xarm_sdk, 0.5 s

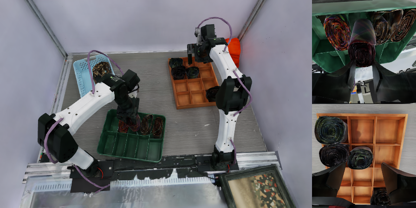R 541 -264 135, 55 5 -83, 8 -100 0, 85. L 187 106 147, -7 -18 -98, -17 -97 19, 35. Camera -104 8 873, 46 -3 -89, -5 -100 1
right.set_servo_cartesian([540.8, -264.0, 135.2, -179.7, -33.8, 4.3])
right.set_gripper_position(824)
left.set_servo_cartesian([187.4, 105.9, 147.0, 168.8, 1.9, -10.2])
left.set_gripper_position(338)

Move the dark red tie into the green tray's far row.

right.set_servo_cartesian([540.9, -264.0, 135.3, -179.8, -33.8, 4.3])
right.set_gripper_position(833)
left.set_servo_cartesian([189.2, 110.9, 121.4, 170.3, 1.4, -10.0])
left.set_gripper_position(216)
